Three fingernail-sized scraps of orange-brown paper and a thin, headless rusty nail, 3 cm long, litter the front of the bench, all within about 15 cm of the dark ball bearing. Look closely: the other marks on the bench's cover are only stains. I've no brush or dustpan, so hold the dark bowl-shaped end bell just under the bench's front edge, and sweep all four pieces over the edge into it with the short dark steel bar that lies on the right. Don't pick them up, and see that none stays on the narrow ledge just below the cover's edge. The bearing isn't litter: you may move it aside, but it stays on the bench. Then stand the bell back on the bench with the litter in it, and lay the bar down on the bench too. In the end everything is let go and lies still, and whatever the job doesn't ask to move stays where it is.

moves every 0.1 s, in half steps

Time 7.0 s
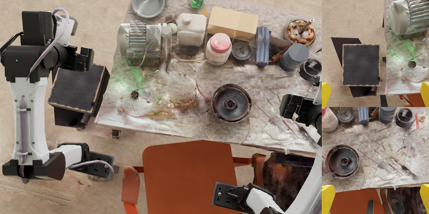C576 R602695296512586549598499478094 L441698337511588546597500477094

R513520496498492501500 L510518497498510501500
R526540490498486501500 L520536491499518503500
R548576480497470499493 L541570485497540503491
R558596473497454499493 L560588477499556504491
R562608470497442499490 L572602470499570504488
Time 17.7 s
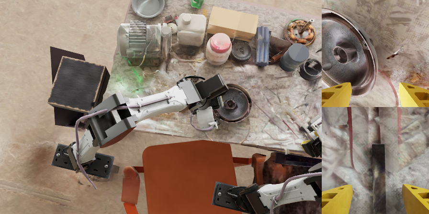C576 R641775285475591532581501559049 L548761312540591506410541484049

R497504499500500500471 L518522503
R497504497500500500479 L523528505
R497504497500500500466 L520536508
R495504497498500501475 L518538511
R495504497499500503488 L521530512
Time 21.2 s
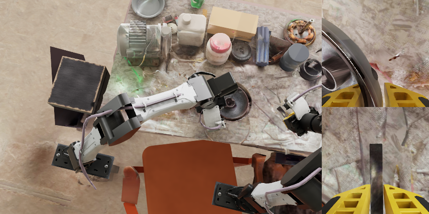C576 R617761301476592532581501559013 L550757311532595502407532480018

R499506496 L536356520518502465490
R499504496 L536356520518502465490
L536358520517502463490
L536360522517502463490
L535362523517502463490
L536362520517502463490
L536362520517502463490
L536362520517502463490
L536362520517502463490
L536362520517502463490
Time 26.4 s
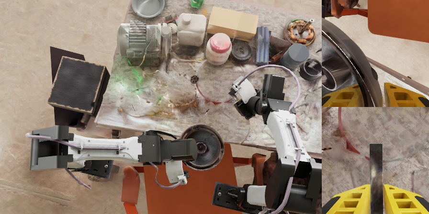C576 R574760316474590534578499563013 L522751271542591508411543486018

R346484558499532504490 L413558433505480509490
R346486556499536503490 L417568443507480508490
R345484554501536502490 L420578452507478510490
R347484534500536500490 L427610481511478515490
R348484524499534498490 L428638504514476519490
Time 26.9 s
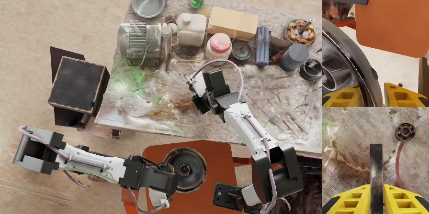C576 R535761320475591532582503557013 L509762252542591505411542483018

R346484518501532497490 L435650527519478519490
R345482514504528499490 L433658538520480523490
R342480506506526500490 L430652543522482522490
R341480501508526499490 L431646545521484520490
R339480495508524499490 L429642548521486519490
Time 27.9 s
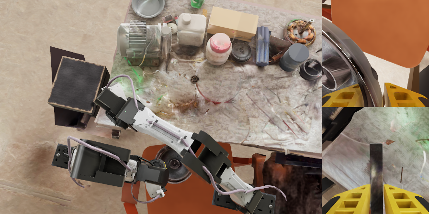C576 R466763310481594529587503548013 L503798260540591509413541473018

R396514496511518503490 L458516566513502513490
R444536501511516503490 L458514551511504513490
R483532507510514499490 L454520540509504514490
R494516521513514500490 L450524533507502517490
R497506518512510498490 L447526525507500517490
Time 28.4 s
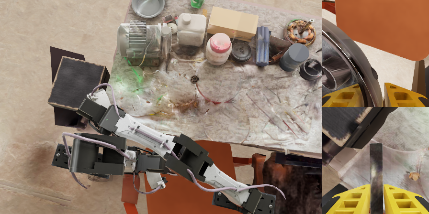C576 R456769307481593531589504545013 L504796266541591510413542475018

R499504515510508497490 L449526523507500517490
R510506524509506495490 L468522519506496511490
R515504535511506494490 L487516517502490508490
R515498535511504494490 L486516515502490508490
R512498530511504494490 L486518515502490508490
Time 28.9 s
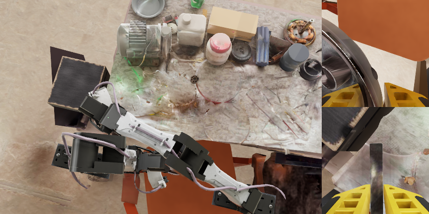C576 R457770309482593531590503544013 L506795267542590509413543475018

R507498521510504497490 L478520516503492510490
R502498514510502497490 L472522517506492511490
R502498514510502497490 L472524517506492511490
R504498511509502495490 L472524517506492511490
R506500511509502495490 L472524517506492511490
R506500511509504495490 L472522517506492511490
R506500511509504495490 L472522517506492511490
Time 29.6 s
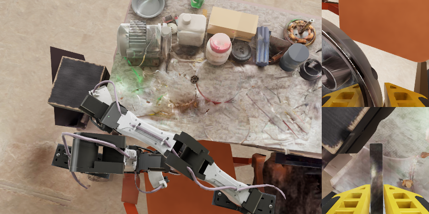C576 R457770310481593532590503544013 L506795267543590509414544474018

R506498511509504495490 L472522517506492511490
R506498511509504495490 L472522517506492511490
R506498511509504495490 L472522517506492511490
R506498511509504495490 L472522517506494511490
R506498511509504495490 L471522515506494511490
R503500510507502496490 L471522515506494511490
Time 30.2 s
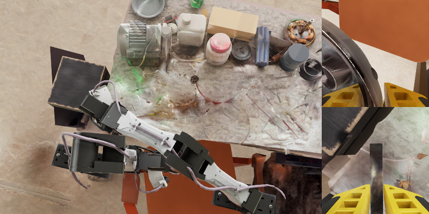C576 R458770311483592534590501543013 L506795267543590509414544473018

R502500508 L471522515506494511490
R499500504 L471522515506494511490
L471522515506494511490
L471522515506494511490
L471522515506494511490
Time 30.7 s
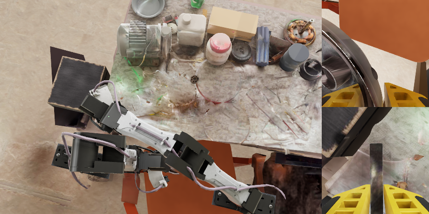C576 R458770311484592535590500543013 L506795267543590509414543473018

L471522514506494511490
L475520512505496509490
R497494503 L480514509504498507490
R497492503 L481512506502498506490
R495490504 L483510506502498506490
R494492502 L482510504502500506490
R494492502 L482510504502500506490
R496492501 L482510504502500506490
R497492503 L482510504502500506490
R497516505 L482510504502500506490
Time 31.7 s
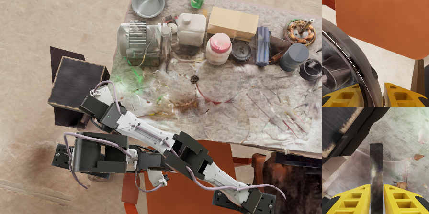C576 R458771312484592535590499543013 L505796268541591511414542472018

R496540508503500501490 L482510504502500506490
R499552504 L482510504502500506490
R513564496498500492490 L486510502
R519556494498500492490 L492506502
R518544496
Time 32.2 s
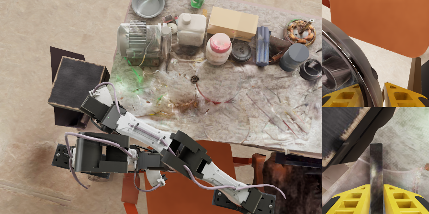C576 R456775314481590538590501543013 L503798269538592512413540472018

R532520502497512499490
R545496509497522503490
R578500513495540497490
R607504518492556494490
R618504521494564494490
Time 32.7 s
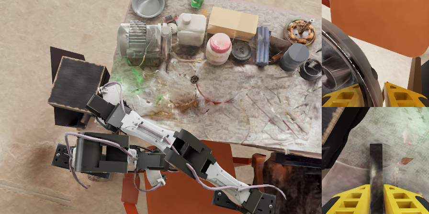C576 R463775316487591540596502527013 L503798269538592512413540472018

R622502520495566497490
R614500516498554501490
R609500513501542504490
R607500508501526502490
R611502498499516496490
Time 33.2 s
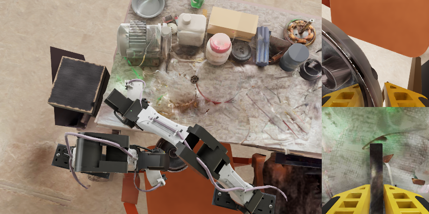C576 R481775319496590543600503502013 L503798269538592512413540472018

R608504489495510497490
R603506482492508501490
R603506480490514503490
R602506478491522505490
R612506475491550499490
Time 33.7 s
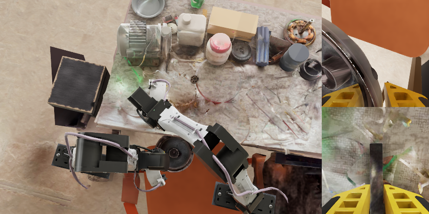C576 R502775319501591542599504490013 L503798269538592512413540472018

R622506469494574494490
R615504465496592495490
R606504464499600498490
R585502464503586501490
R569504465503570503490
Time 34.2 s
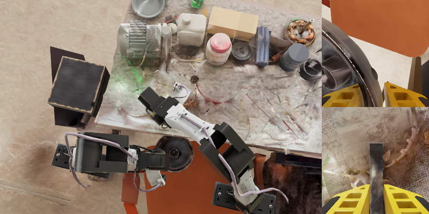C576 R518775314523592533583499444013 L503798269538592512413540472018

R537478486506544506490
R515452501509528508490
R497430509505496509490
R478406517504472513490
R485418519504440513490
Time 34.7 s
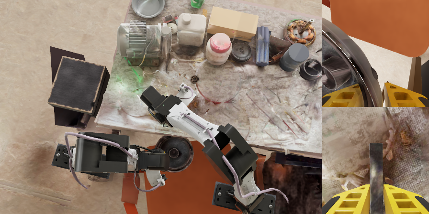C576 R520770313523592531581500441013 L503798269538592512413540472018

R497444518506416511490
R514470510503402501490
R526490496497394490490
R519490500498386492490
R514482504501382496490
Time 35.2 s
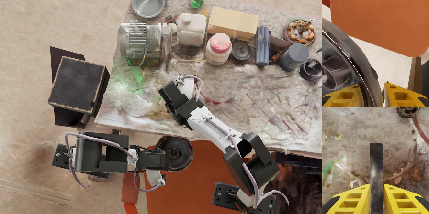C576 R522767318502592540599504487013 L503798269538592512413540472018

R508476504503382497490
R503476501504380499490
R497484503503378501490
R492488509499378504490
R491484511502378508490
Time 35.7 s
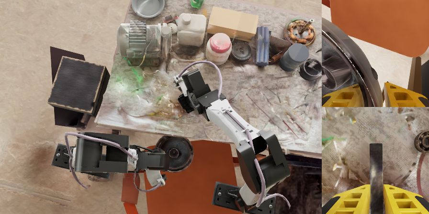C576 R529766322479593529583501557013 L503798269538592512413540472018

R484480516504378511490
R481480514507378515490
R481480514510378518490
R476488518514406519490
R474496523519436519490
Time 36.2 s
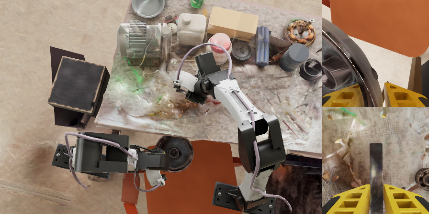C576 R530767326465593509533503595013 L503798269538592512413540472018

R477512499509462516490
R485528480498478513490
R490522476495488512490
R492518475493492511490
R495506485496496508490
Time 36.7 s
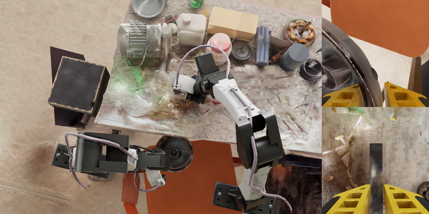C576 R529770326463593508521500598013 L503798269538592512413540472018

R499498496499498504490
R499498496
R497498497
R497498497498500507490
R496496495498500507490
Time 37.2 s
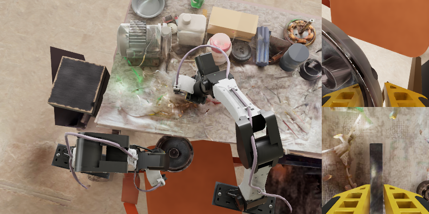C576 R530771326464593508521500598013 L503798269538592512413540472018

R494496496498500507490
R494496496498498507490
R494496496498498507490
R494496496498500507490
R494496496498500507490
R494496496498500507490
R494496496498500507490
R494496496498500507490
R494496496498500507490
R494496496498498507490
R494496496498498507490
R496498495
R496500495
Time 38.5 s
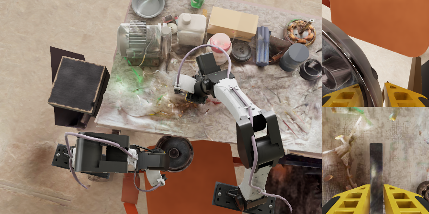C576 R530770326462592508521501598013 L503798269538592512413540472018

R496500495
R496500495
R498516492
R498532488497498503490
R501546483
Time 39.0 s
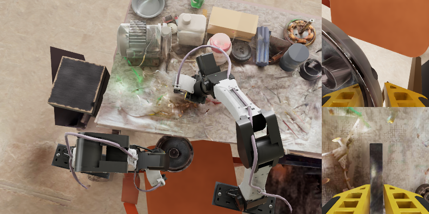C576 R529772327460591509521500598013 L503798269538592512413540472018

R501556477492498501490
R493532466497500499490
R484504457505502496490
R484504430503504495490
R479506402496502495490
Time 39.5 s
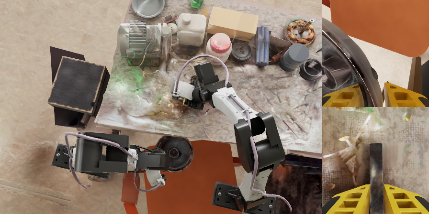C576 R527775321459590512521496598013 L503798269538592512413540472018

R478506373494504496490
R479508356494506496490
R475508330494506496490
R475508317494508496490
R487498334491510492490
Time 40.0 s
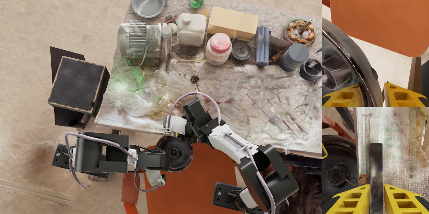C576 R520775293458590511517496598013 L503798269538592512413540472018

R501488359489512491490
R504438440497512497490
R497390505507510508490
R528394556514520510490
R557410580516528512490
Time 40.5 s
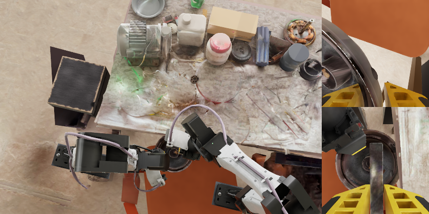C576 R522765278460592507522502597013 L503798269538592512413540472018

R598448582512534505490
R611470578509534501490
R612486575504532501490
R613496571500530500490
R612496573502530499490
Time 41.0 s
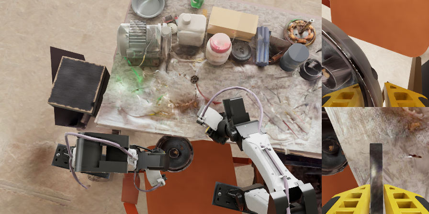C576 R547762293465592519552502586013 L503798269538592512413540472018

R614494575502530499490
R590490570508522499490
R563492566513514500490
R528512527506502500490
R507528496498498501490
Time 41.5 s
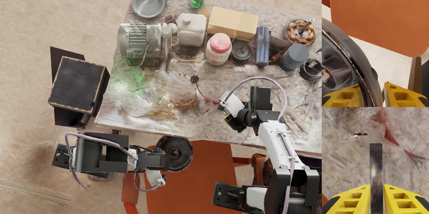C576 R566765305470592526567501574013 L503798269538592512413540472018

R498524486
R497520484
R500508494500498500490
R501500502
hold
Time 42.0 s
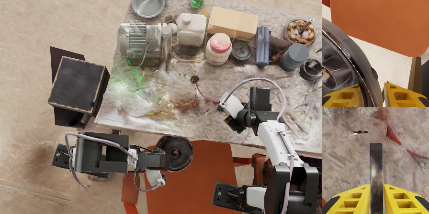C576 R566767304470592525566501575013 L503798269538592512413540472018

hold
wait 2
R498510494 L505488482501502496490
R499522490498500501490 L511476463499504490490
R498532488 L497480444500504494490
R499540484 L484484432499502496490
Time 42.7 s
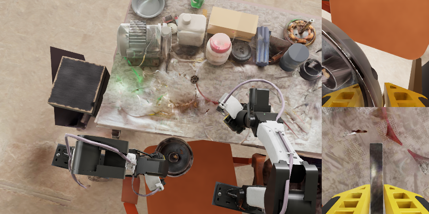C576 R566769304470592526566501575013 L502797263539591511412540475018

R500540487 L479474433
R498538488 L475462441499492496490
R498534488 L501412458498486486490
R498528488 L531368471496484476490
R499522490 L537344486497484472490
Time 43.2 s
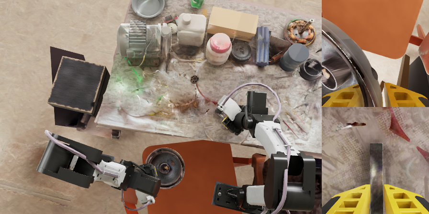C576 R565775304469591526566501575013 L494787254534594511410535475018

R499520490 L540334487498486467490
R499514492 L529338505502490472490
R503510495497500497490 L516346524505490477490
R503510495 L522378554502492480490
R502510493 L531404576498494480490
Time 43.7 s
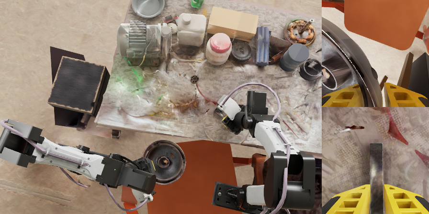C576 R565775305468591527566500575013 L493763260540591513415542467018

R502510493 L525458597501498489490
R502510493 L512502601503506501490
R502510493 L525496603503512497490
R502510493 L538480605506514492490
R504510494 L537476604504516492490
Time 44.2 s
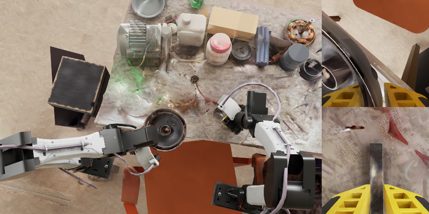C576 R565775305468591527566500575013 L495763286539590519420543459018

R504508494 L542472604503518491490
R504508494 L548470604502518487490
R504508494 L552470603503518484490
R506508494 L537496562498518488490
R504508494 L519522521495518491490
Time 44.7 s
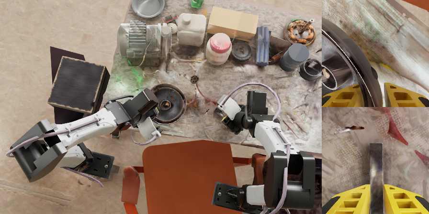C576 R565775305468591527566500575013 L496766308537590522419543459018

R504508494 L516528491491518492490
R504508494 L515530481491516490490
R506508494 L514526479489512493490
R506508494 L515520481491510492490
R504508494 L518510484493508490490
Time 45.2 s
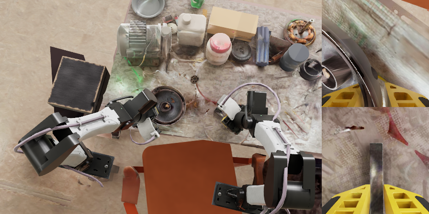C576 R565775305468591527566500575013 L496773308538590521418543462018

R504508494 L517508482491508490490
R504508494 L508506485492504494490
R506508494 L501506491493498498490
R504508494 L501506489491498499490
R504508494 L501506489493498498490
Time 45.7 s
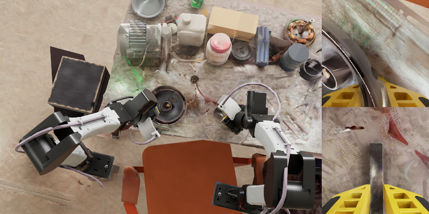C576 R565775305468591527566500575013 L497773308539589521419545462018

R504508494 L501506489494498500490
R504508494 L501506489494500500490
R504508494 L501506489494500500490
R504508494 L501506489494500500490
R504508492 L501506489494500500490
R504508494 L503506489494500500490
R504508494 L503506489494500500490
R504508494 L503506489494502500490
R504508494 L503506489494502500490
R503506495 L503506489494502500490
R503508495 L501506489494502500490
R502506493497502499514 L501506489494502500514
R502506493496502499512 L503506489494502500511
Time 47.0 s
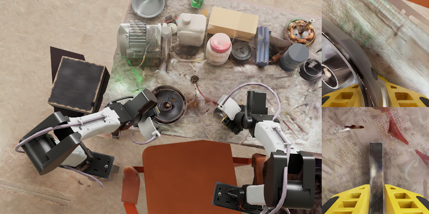C576 R565776305469591527566500575019 L497773309540589522420546462024

R502504493497500499527 L500506487494502500525
R499498498500500500519 L497510484490502503516
R504470505504500501510 L497510484490502503514
R507442510508500499500 L497510484490502503507
R511420509510500499500 L493500483490502503500
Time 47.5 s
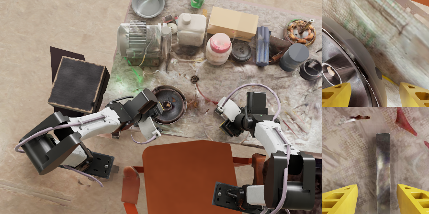C576 R566776302470592523566503575042 L497773309541589523420546462050

R516402518519500500500 L488492483490502503500
R518394524523500501500 L484472482492502501500
R519394519521498502500 L487452485495502497500
R512410519517498501500 L487440485496502495500
R509420520520496502500 L489436485496504495500
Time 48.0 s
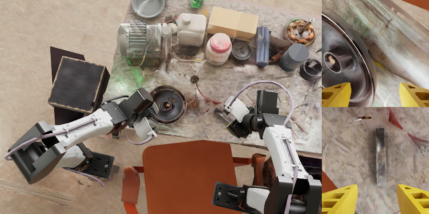C576 R569763299471593523567502575042 L492766307538590521419543460050

R504434520518498503500 L486434483496504495500
R504440520518498503500 L488430483496506495500
R500448521518498503500 L493438485496506495500
R498452521516498503500 L498450486494506496500
R499472515510498505500 L500468485492506496500
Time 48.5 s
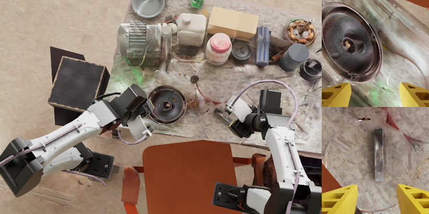C576 R570760299472593524566501575042 L489754306538590523420544460050

R497492511506500504500 L499478484492506496500
R497492511506500504500 L501484483492506496500
R497492509506500504500 L503488484493506498500
R497486509506500504500 L503492484493506498500
R496486508506500504500 L503494484491506499500
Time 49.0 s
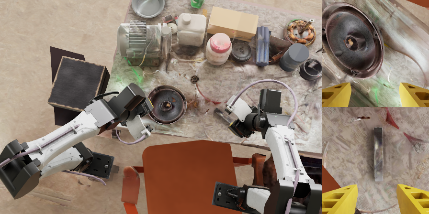C576 R571761299471593523566502575042 L488752306538589523420545460050

R496486508506500504500 L503496484491506499500
R497484509508500504500 L504494486493506498500
R497484509508500504500 L504496486492506496500
R496484508508500504500 L503496484492506496500
R496484508508500504500 L503496484491506497500
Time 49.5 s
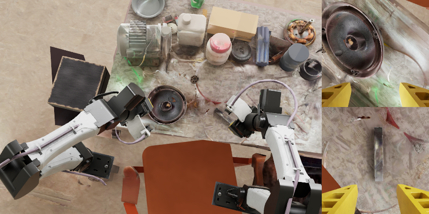C576 R571761299471593523566502575042 L488752306539589523420545460050

R496484508508500504500 L505498484491506499500
R496484508508500504500 L505498484491506499500
R496484508508500504500 L505498484491506499500
R496486508506500504500 L505500484491506499500
R496486508506500504500 L505500484491506499500
R496486508506500504500 L503500484491506499500
